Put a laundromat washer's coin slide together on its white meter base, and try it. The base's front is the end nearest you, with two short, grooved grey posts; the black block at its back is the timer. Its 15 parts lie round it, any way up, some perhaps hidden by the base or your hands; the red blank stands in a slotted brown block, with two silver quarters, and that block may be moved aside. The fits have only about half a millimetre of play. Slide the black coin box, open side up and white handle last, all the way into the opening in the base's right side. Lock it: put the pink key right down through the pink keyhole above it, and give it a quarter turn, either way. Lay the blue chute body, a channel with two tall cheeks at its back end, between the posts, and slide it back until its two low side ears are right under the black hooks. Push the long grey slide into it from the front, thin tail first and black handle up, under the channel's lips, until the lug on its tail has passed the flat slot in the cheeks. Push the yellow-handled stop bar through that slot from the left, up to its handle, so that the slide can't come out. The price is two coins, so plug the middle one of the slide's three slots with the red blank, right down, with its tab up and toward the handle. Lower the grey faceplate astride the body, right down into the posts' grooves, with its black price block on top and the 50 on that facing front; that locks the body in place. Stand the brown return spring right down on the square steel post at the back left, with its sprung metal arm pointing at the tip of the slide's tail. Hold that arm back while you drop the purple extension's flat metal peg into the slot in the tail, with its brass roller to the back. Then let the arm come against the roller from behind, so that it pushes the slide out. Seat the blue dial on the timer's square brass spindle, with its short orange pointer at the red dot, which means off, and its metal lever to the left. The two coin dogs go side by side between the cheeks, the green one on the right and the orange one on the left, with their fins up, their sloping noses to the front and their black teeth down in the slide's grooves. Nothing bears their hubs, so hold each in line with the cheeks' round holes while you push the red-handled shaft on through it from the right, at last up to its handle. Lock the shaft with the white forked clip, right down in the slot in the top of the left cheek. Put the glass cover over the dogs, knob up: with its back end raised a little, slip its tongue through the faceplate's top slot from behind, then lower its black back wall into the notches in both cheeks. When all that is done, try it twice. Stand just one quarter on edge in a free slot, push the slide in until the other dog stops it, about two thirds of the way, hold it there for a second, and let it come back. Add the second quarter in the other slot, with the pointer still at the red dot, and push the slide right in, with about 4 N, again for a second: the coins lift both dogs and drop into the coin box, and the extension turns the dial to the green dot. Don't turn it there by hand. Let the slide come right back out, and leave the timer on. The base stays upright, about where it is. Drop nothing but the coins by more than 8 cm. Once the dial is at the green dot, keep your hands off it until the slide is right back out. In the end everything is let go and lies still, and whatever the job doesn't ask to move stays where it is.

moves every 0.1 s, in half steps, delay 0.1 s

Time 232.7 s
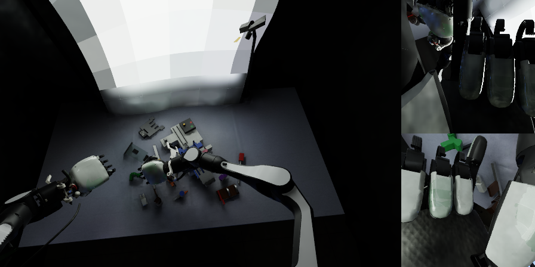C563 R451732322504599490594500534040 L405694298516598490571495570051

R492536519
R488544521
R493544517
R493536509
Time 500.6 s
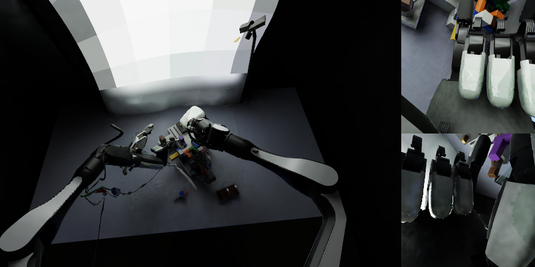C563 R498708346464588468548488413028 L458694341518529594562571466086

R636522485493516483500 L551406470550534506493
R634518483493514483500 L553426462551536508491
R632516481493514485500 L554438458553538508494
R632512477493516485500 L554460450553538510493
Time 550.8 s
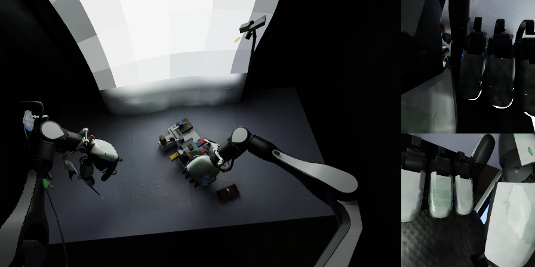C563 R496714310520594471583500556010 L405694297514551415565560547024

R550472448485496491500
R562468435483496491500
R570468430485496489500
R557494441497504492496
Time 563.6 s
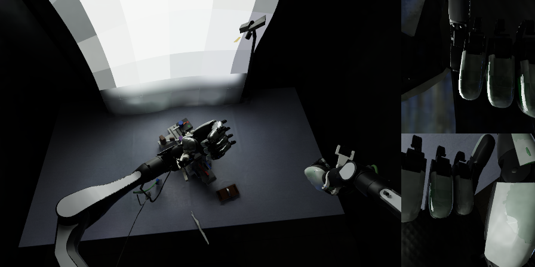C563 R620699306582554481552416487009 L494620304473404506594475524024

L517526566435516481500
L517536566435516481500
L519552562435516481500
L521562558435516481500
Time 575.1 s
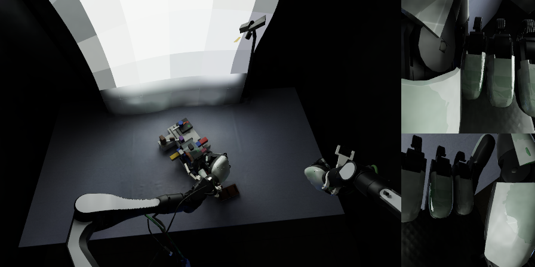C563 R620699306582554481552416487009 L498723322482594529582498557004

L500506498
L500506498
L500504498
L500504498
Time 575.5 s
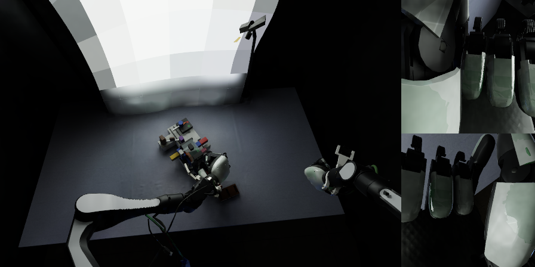C563 R620699306582554481552416487009 L498723323481594530582498558004

L502504496
L502504496
L502502498
L500502498
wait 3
L500502498498500502516
L500502498498500502516
L502502498498500500512
L500502500500500500507
L500502500500500500506
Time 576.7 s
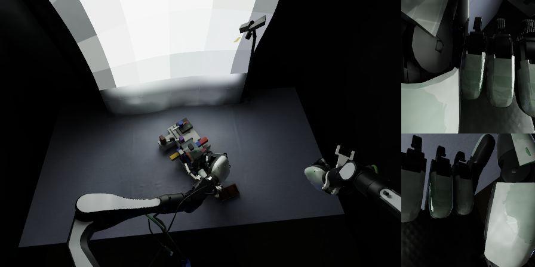C563 R620699306582554481552416487009 L498723323481594530582498557009

L498502500500500500505
L498502498500500500505
L502496498
L504492498
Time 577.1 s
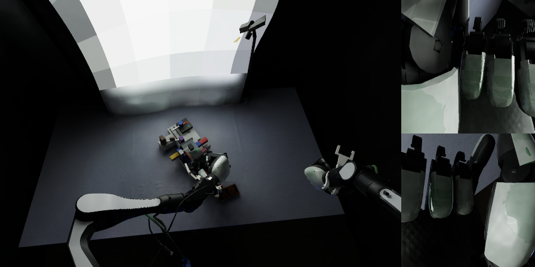C563 R620699306582554481552416487009 L498723323481594530582499557010

L510482495
L515474489
L528456482
L536440477
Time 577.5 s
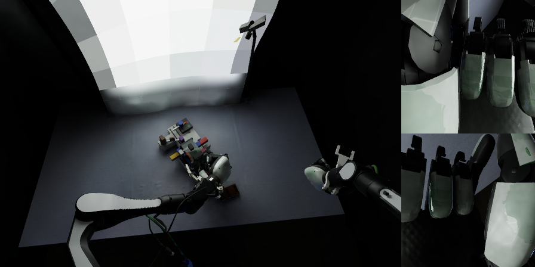C563 R620699306582554481552416487009 L499722321480594528581500558010

L527454484
L512476495
L500492504
L495492510
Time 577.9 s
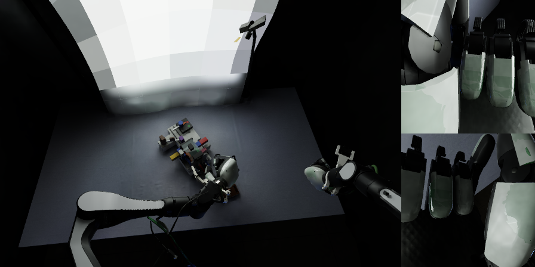C563 R620699306582554481552416487009 L505716317482594528583499556010

L495492510
L495490508
L498492506
L498494504
L500496504
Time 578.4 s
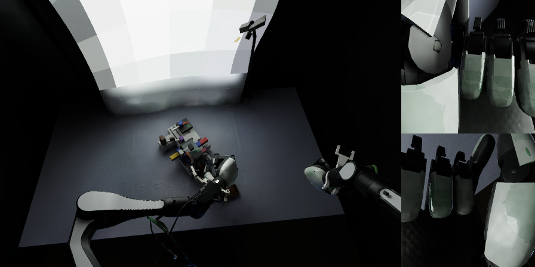C563 R620699306582554481552416487009 L504716317482594528582499557010

hold
hold
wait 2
R484502501502494502500 L492490499502500502500
R468504499502488504500 L484478501503500506500
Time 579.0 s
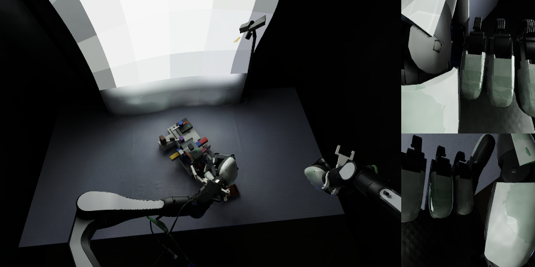C563 R620699307583554482552416487009 L503715318481594530582499557010

R436512495503478508506 L470452498504500518500
R412516495503468512506 L461434491504502526500
R390524491503464516512 L447422484505502535500
R378528492505458516512 L432418478506504545500
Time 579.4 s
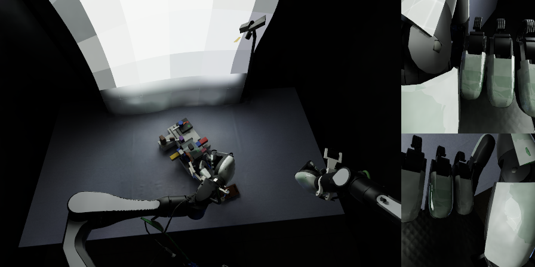C563 R605702307581559500559419497010 L496702318464586537583512554010

R372528491505458516518 L418424475508504553500
R374528490502458518516 L414428475509504557500
R370528493504454518520 L410438474511504559500
R374528492502458518517 L406446474511504561500
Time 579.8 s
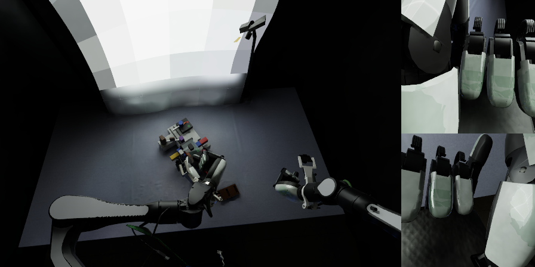C563 R584706307572565524564424512022 L483688315439565545577536552010

R372530491502456518521 L404454474513504563500
R370528493504454518517 L402462474513504563500
R372530491503456516518 L402470474513504565500
R374530496503456516514 L402474476515504565500
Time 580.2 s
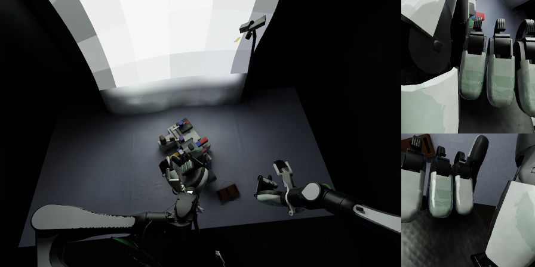C563 R559711306552570548565431531041 L464677310420521555554565553010

R370528497504454518511 L402478478515504563500
R370528495502454518508 L400484478515504563500
R372528497503456516507 L397490479517504566500
R368528497505454516506 L397496481516504568500
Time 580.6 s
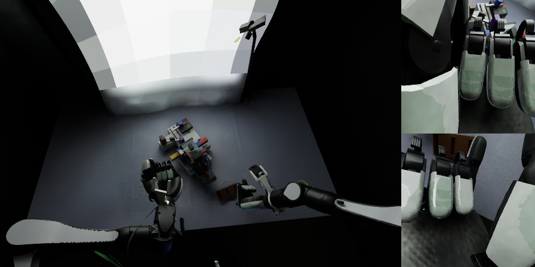C563 R535716305528573563559436549047 L446674306423479560525577559010

R366528497504454518505 L399502484516506568500
R368530495502454518500 L401506484516506568500
R416520497501472510500 L403518484516508568500
R462510497500490504500 L409530482516510568500
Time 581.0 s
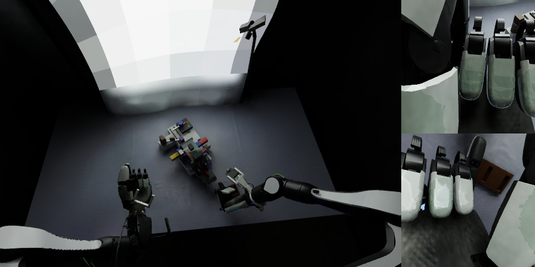C563 R514721305502572569550440562048 L428676302445441559494574567010

R490502499 L413546485516510568500
L415556485517510566500
L423578486513508559500
L431592484512506553500
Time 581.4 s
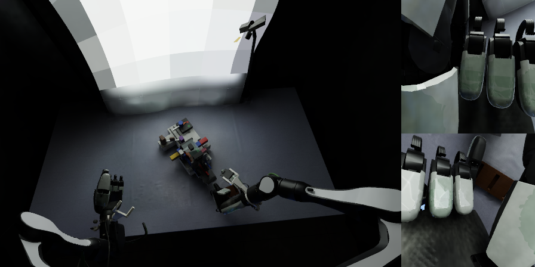C563 R513721305501572569550440562048 L410686299481418554468557576010

L461564489506504529500
L489532493501502508500
L504506498
hold
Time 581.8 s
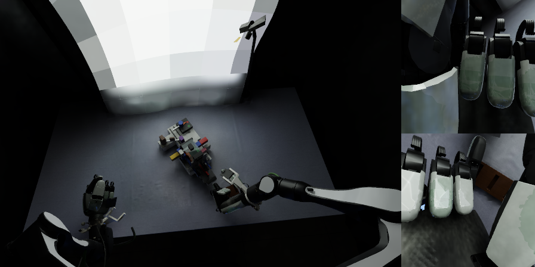C563 R513721305501572569550440562048 L406694298492415553463551577010

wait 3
R500500502
R495500508
R493500511
R489498517
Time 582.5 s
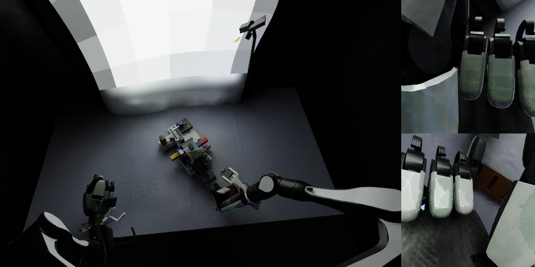C563 R512721306502572569550440562048 L406694298492415552463551577010

R484498519
R482498525
R477496530500500502500
R475496536
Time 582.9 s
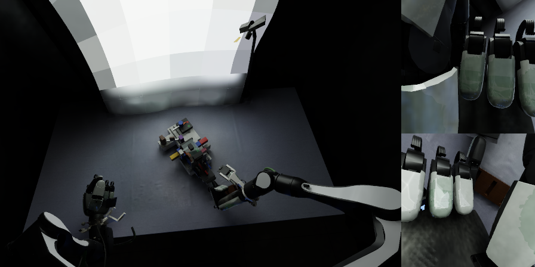C563 R510722309502574567549441564048 L406694298492415552463551578010

R475494540
R475494540
R477494536
R482494527
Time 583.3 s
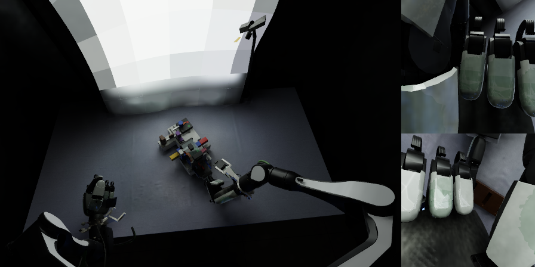C563 R506722314502575567549441564048 L406694298492415552463551578010

R486494523
R486494523
R486494525
R486494525
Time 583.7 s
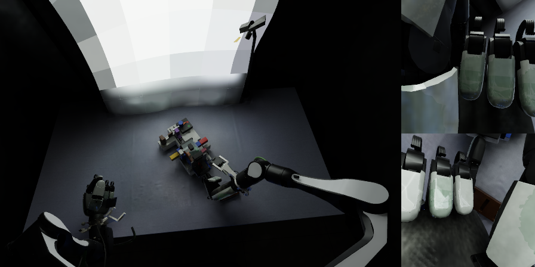C563 R505722316502575567549441565048 L406694298492415552463551578010

R488494525
R488492523
R491492517
R495492514
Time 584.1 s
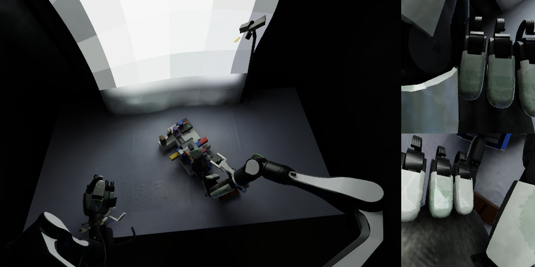C563 R503722318502575567549441565048 L406694298492415552463551578010

R495492514
R495494512
R495494512
R495492512506502502500
R497494510
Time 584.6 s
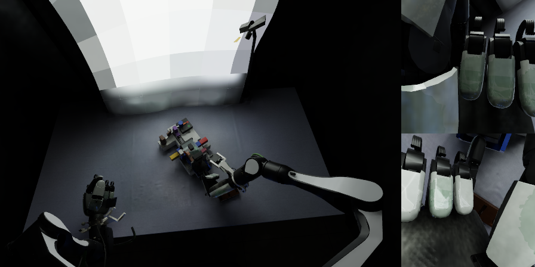C563 R503722319502574567549441564048 L406694298492415552463551578010

R499496508
R500496506
R500496504
R500498504
R500498504
